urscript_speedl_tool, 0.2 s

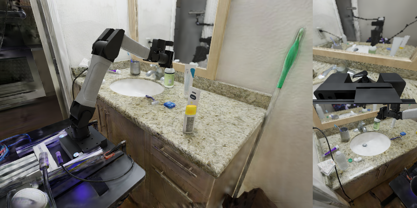R 92 238 1017, 52 23 82, 84 1 -54, 22. Camera 374, 1 45 89, 100 -2 0

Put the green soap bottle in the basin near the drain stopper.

speedl(in_tool([0.089, -0.001, -0.020, 0.00, 0.00, 0.00]), a=5)
rq_move(255)
